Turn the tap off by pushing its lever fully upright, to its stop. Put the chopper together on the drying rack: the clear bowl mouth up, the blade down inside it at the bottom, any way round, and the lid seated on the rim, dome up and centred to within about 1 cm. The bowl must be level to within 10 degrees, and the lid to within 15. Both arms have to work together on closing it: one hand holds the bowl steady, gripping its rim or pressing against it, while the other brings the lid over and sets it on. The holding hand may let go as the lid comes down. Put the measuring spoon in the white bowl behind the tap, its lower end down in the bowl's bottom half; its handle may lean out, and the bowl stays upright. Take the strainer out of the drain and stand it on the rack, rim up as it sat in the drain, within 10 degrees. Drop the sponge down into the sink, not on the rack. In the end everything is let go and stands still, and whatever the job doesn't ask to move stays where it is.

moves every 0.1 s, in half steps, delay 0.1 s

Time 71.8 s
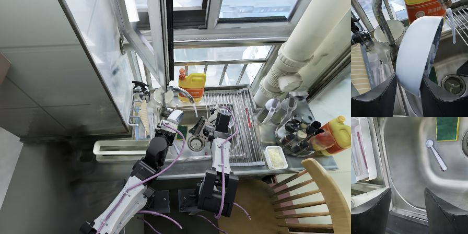C561 R524722352456566561579561491045 L493688344522516596595519475029

R513612499486492462500 L492464498515516534490
R515610497486492464500 L492462500513516532490
R513612495484492462500 L494462499513516532490
R513610495484492462500 L496460499513516532490
R514608493486492462500 L498460498514516530490
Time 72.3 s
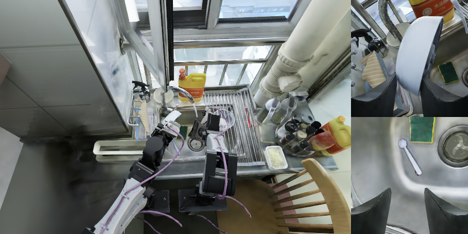C561 R524740356467577555590543495045 L490686344524516596587540471029

R519608490486492462500 L498460500516516528490
R519610488485492460500 L498462500516516528490
R517606487484492462500 L500464498514514528490
R522602493484492462493 L502468498512514527490
R529596500486492462493 L502468498513514525490
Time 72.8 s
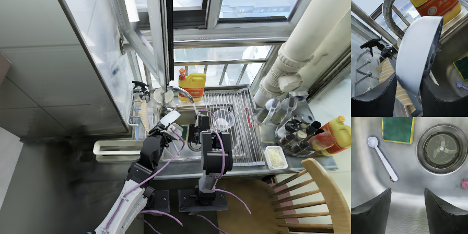C561 R525759358480585548597523501043 L488684344527515595576557469029

R530584511490494463500 L500466498513512523490
R525552516496496472500 L502466498511510517490
R529536519495498476490 L504470499509510514490
R530530523496500481490 L504470499508508512490
R530532523494500482495 L504470499508508510490
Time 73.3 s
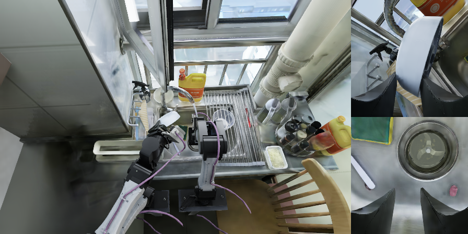C561 R528771359490590542600508504034 L488683344529515595567567469029

R530534513491500486500 L504470499508508508490
R527530508493502486500 L504470499508508508490
R526526504492502488500 L504470499507508506490
R526524502492502488500 L504470499507506504490
R526524504494502490500 L505472497507506504490
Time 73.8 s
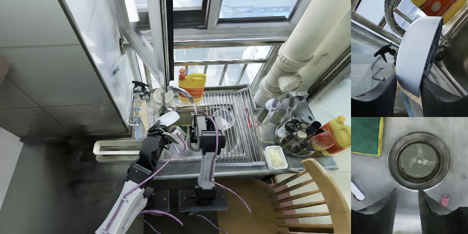C561 R530775363495591540600502506028 L487683344529516594562572469029

R524524503494502490500 L505472497505506503490
R522524501492504490500 L505472497505506503490
R519520498494504490500 L504476499506506501490
R515516495495504493500 L502486498
R514514491495504493500 L500494500
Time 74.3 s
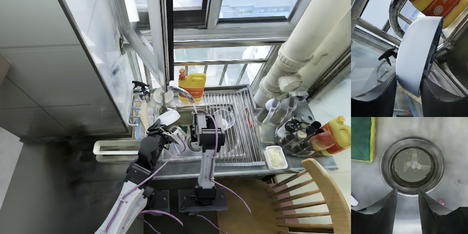C561 R533777366498592539600500507028 L488680344531514594560574469029

R514514493495504495500 L502496500
R514514493495502495500
R512514492495502495500
R510512492497502495500
R508506494
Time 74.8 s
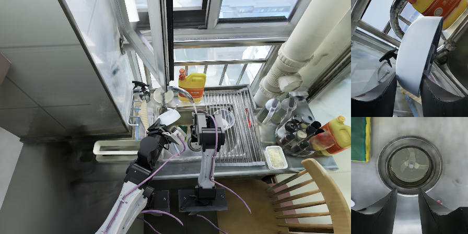C561 R534779365499593538600498506028 L488679344532513594559574469029

R505502497
hold
hold
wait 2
R501526506500500500495
R501544513500500500495
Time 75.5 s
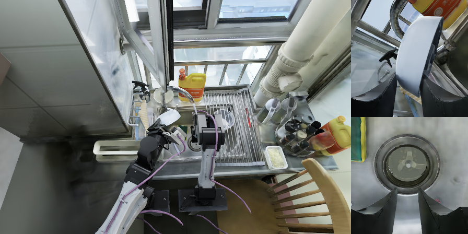C561 R534779365501593538600497506027 L488679344532513594559574469029

R502548511
R501538515
R501526523
R501524523
R502520517
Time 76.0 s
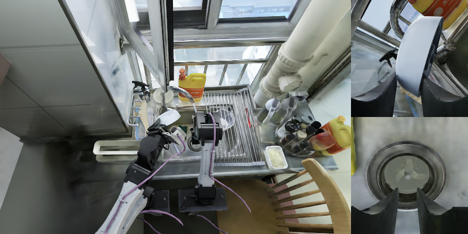C561 R535789366501593536600497506024 L488679344532513594559574469029

R501512515
R499508514
R498510516
R499512514
R500516510
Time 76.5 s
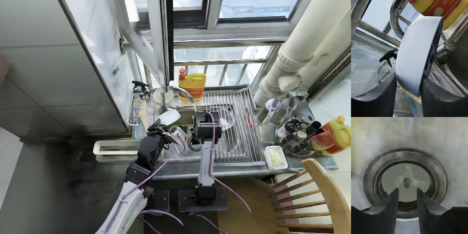C561 R535792367501593536600497506024 L488679344532513594559574469029

R500512510
R499506512
R499500512
R499498514
R499498512
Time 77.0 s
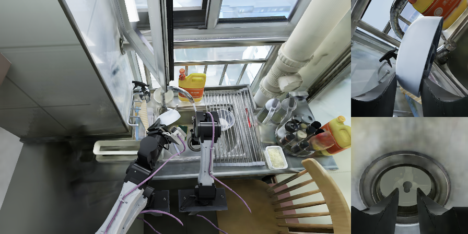C561 R535795367501593536600497506024 L488679344532513594559574469029

R500498510
R498498508
R499500504
hold
hold
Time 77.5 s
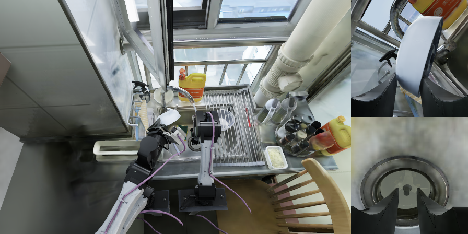C561 R535794368501593537600497506024 L488679344532513594559574469029

R498500500500500500476
R498500500500500500476
R498500500500500500492
R498500500500500500494
R498500500500500500494
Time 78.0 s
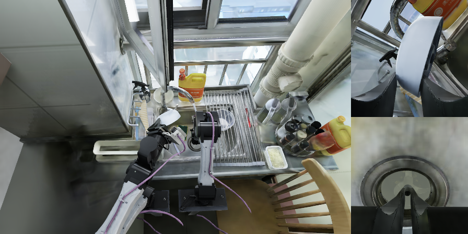C561 R535795368501593537600497506007 L488679344532513594559574469029

R498500500500500500494
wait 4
R500472500
R498444500
R491412502
R487388513506502499494
R479374510510502502494
R473372500509504504494
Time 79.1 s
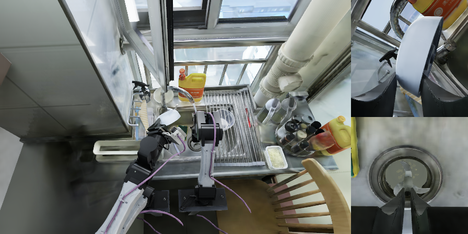C561 R534784368501594535600497506007 L488679344532513594559574469029

R484366488511508507494
R493360484513512507494
R499356479514514509494
R502356480514514511494
R503360478513514513494
